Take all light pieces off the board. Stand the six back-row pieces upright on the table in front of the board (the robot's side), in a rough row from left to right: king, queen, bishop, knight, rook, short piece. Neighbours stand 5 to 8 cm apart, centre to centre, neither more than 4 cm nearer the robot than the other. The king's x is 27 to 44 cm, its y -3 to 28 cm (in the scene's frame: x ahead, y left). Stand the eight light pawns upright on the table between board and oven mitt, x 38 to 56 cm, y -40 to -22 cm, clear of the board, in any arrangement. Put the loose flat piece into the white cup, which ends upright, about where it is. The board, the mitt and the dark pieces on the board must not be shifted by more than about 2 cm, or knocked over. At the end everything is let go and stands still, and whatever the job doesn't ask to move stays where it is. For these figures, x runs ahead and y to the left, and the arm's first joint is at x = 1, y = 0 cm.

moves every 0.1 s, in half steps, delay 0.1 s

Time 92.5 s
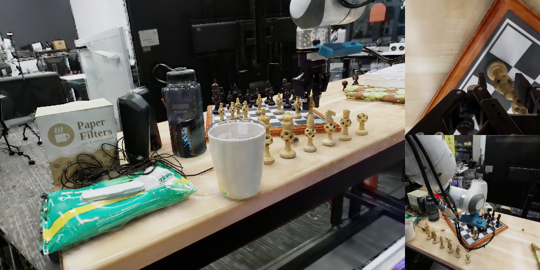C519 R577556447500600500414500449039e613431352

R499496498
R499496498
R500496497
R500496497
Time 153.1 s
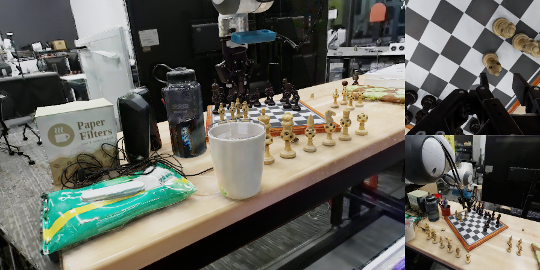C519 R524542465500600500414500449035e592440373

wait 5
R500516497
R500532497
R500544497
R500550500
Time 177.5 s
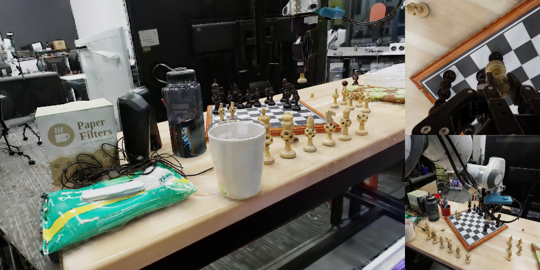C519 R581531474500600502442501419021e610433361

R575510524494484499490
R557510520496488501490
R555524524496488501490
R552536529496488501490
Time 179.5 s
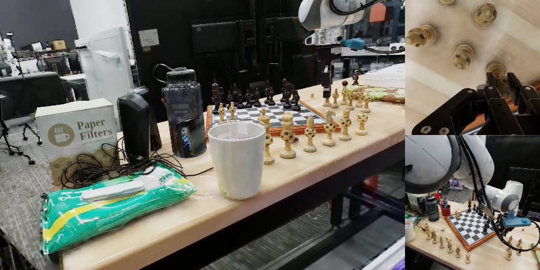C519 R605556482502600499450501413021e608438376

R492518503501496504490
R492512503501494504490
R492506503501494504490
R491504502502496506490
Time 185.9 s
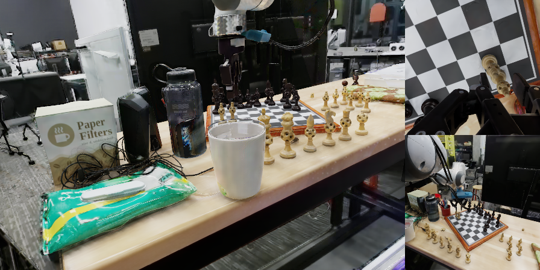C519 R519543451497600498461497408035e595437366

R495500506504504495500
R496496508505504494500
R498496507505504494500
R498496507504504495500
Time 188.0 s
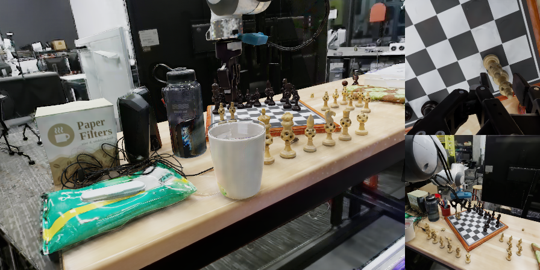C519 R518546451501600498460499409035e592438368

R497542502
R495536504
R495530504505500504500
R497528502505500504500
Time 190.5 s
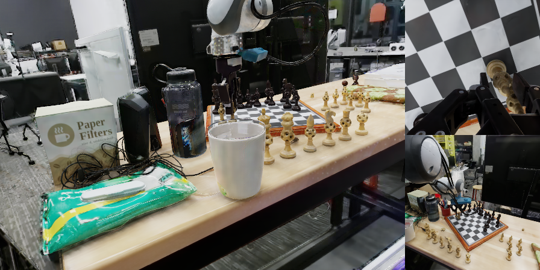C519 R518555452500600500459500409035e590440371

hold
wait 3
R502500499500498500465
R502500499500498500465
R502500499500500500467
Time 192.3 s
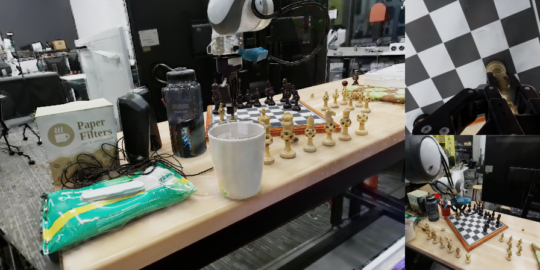C519 R518553452500600500459500409020e591439369

R554424509
R581434514
R598452517
R606472515
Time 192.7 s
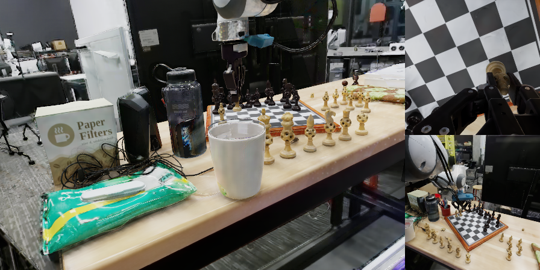C519 R524544454500600501458501409020e595437366

R579488506497496500490
R577494502496494501490
R577496502496494501490
R588494507496496501490
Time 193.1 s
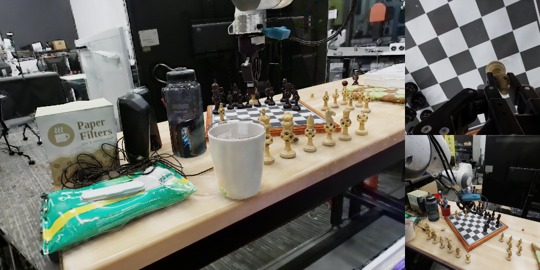C519 R538542457500600501458501409020e601434363

R571494504
R575492506
R579492506
R589492508
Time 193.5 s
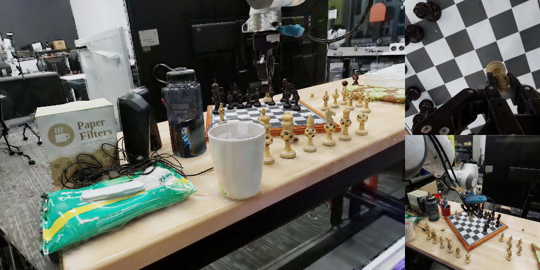C519 R549541459501600501458501409020e604433361

R571492504
R572492506
R575492506
R587492510
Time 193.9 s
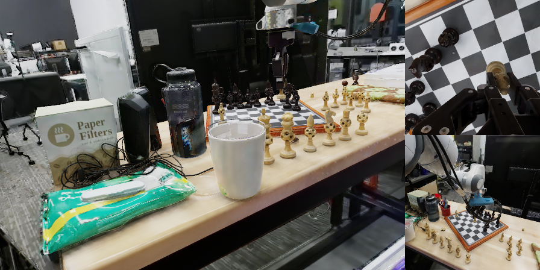C519 R560540461500600501458501409020e607433359

R570494507
R574492509
R577492510
R588492511
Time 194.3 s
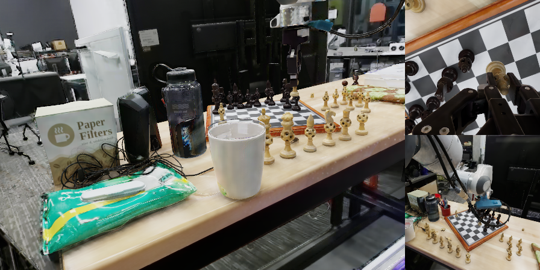C519 R572540464500600501457501409020e610432358

R570492507
R575492506
R578494507
R588494511497494500490
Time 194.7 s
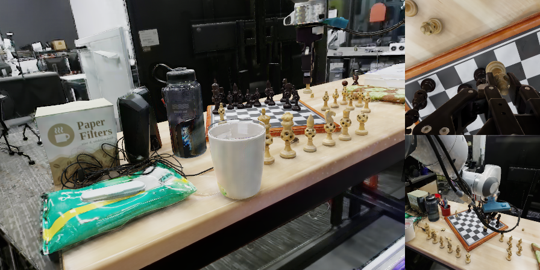C519 R582539466500600501457501410020e612432357

R570494507
R573502508
R576508508
R587514512
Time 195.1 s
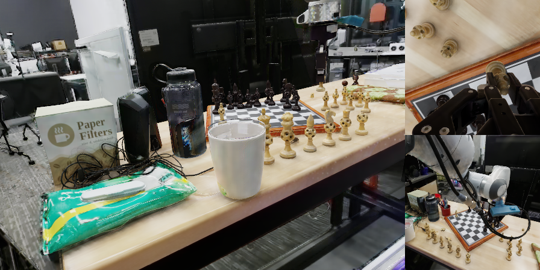C519 R594539468500600501458501409020e614432357

R568512511
R562530513
R555548516
R552556519
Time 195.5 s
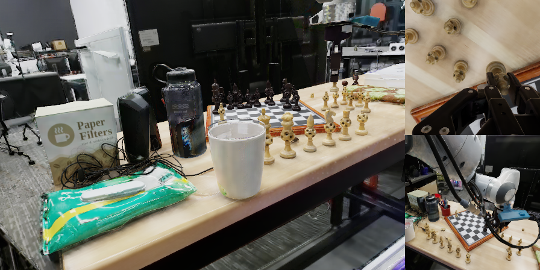C519 R604541468500600499458500409020e615432358

R541564522
R528564521
R514558519
R507550520
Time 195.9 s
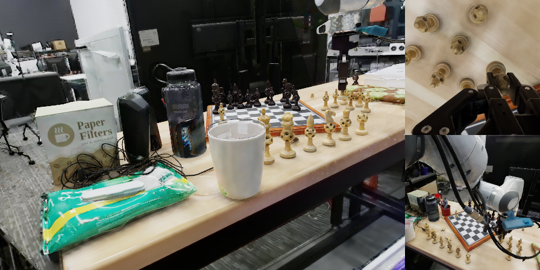C519 R611549469502600499459500409020e615432361

R503536518
R503530518504498505490
R502526516504498505490
R504526515504498505490
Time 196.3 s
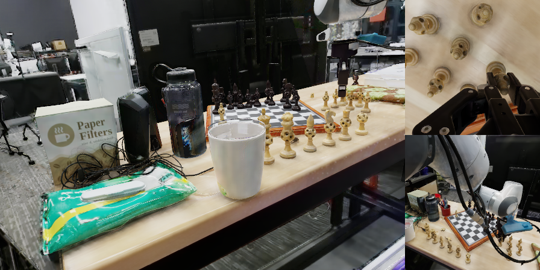C519 R611553469502600499459500409020e614433364

R504528515
R504530515
R504530515
R504524515
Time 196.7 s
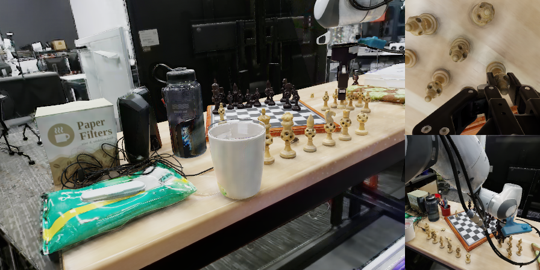C519 R611556469502600499459500409020e613434365

R504518515
R502512516
R502508516
R502508513
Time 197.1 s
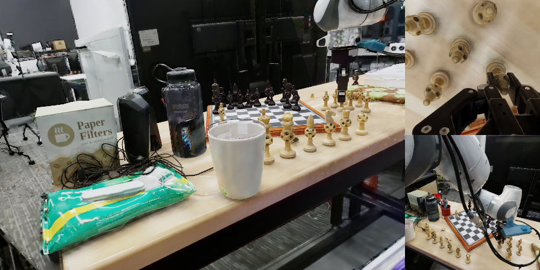C519 R611558469501600500459500409020e613434366

R503506510
R500502507
R499500506
R498496504
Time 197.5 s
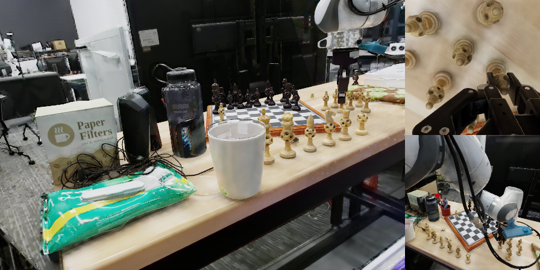C519 R611559470500600500460500408020e613434367

R498496504
hold
hold
hold
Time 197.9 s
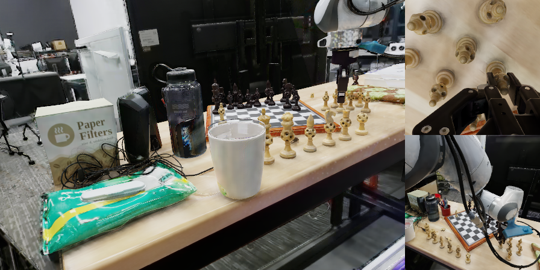C519 R611559471500600501460501408020e613434367

hold
hold
R498502497498500501516
R499504498498500501516
R499504498498500501516
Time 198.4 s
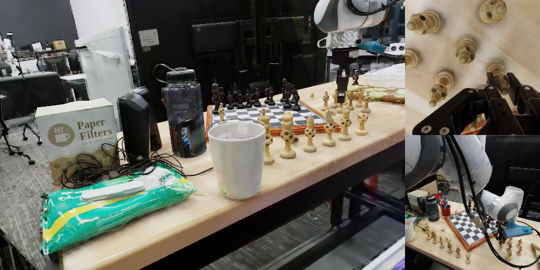C519 R611559471500600501460500408027e612434368

R500504497497500500508
hold
hold
R499476498
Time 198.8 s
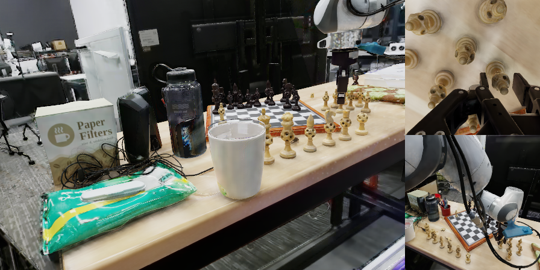C519 R611559471500600500460500409036e612435368

R498452497
R480422493
R461398484
R439404476
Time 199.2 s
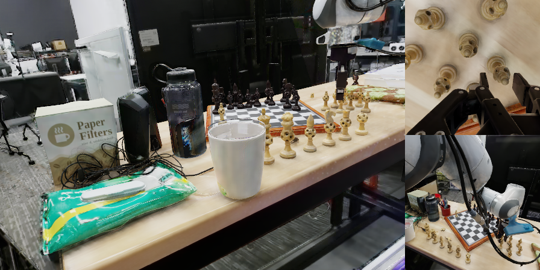C519 R610555472499600499460499408036e613434367

R423420468500500497500
R415440464
R439462468
R440478470
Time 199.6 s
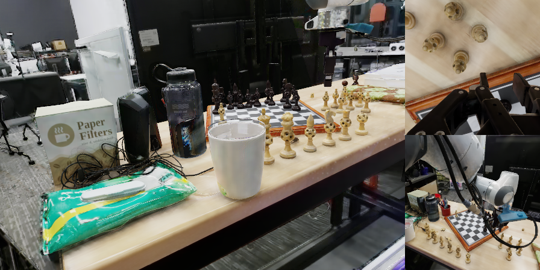C519 R598543470497600500462499408036e613432361

R437486470501502494500
R426488468
R441490472
R438490471501502494500
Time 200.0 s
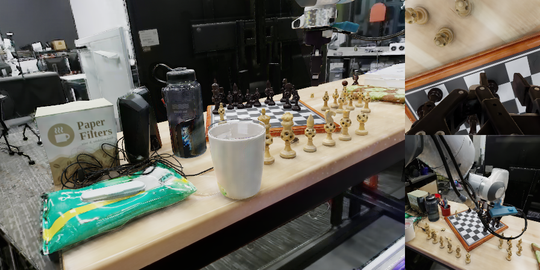C519 R586542468497600500463499407036e612432359

R436490471
R426490471501502494500
R441490474
R438492477
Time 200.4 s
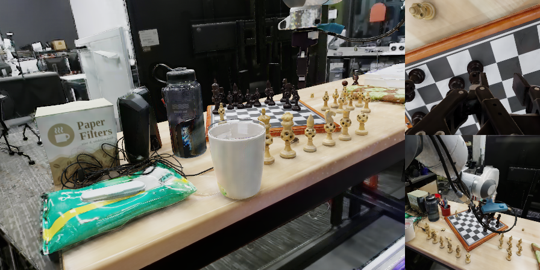C519 R575542465497600500464499407036e610432359

R433494478501502494500
R423496478
R440498483
R435500484
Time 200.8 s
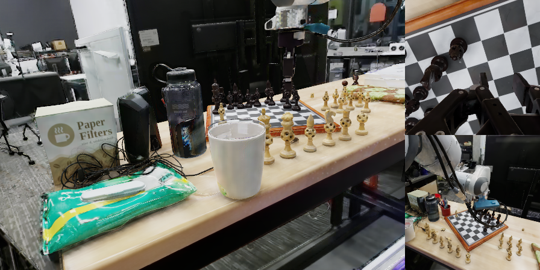C519 R563541461497600500465499406036e608432359

R432500486498502494500
R422500483
R435500486
R432502486
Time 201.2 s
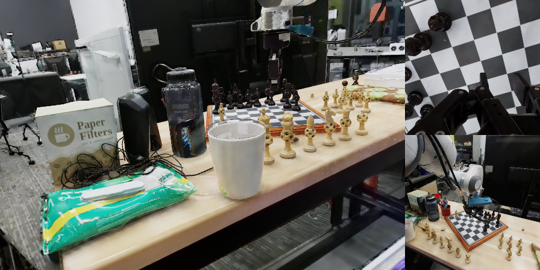C519 R552541459498600500466499406036e606433360

R428502484499502496500
R420500483
R434500485
R431500484
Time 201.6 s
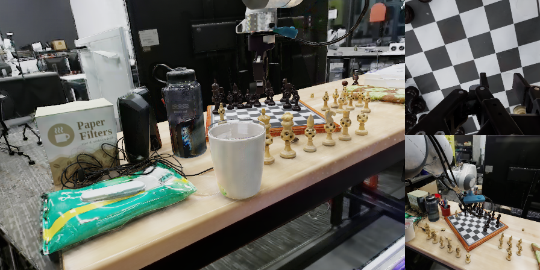C519 R539542456498600500467499405036e602434362

R426500485
R418500484499502496500
R436500488
R439500488501502494500
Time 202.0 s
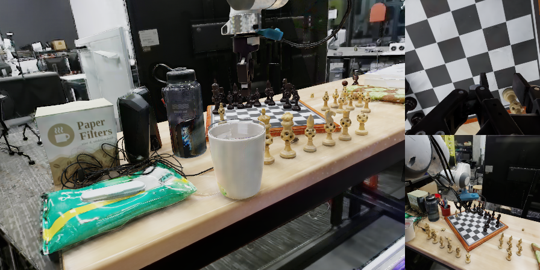C519 R529542454497600500468499405036e598435364

R444500492501504494500
R446500491501504494500
R451500492501504494500
R461500494501504494500
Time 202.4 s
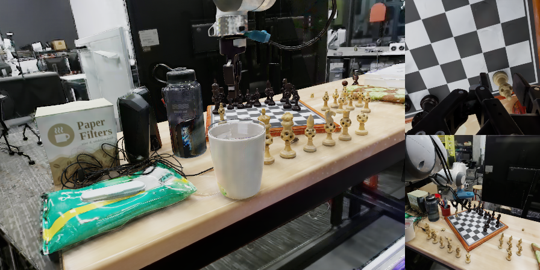C519 R518542452497600499469498405036e594437367

R469498496501504494500
R476498498501504494500
R480498497502504493500
R483498498502504493500
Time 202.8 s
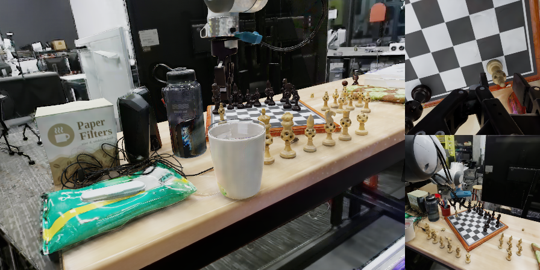C519 R513543451497600499469498405036e592438368

R485498496502504493500
R486498498502504493500
R489498498502504493500
R496496501502504493500
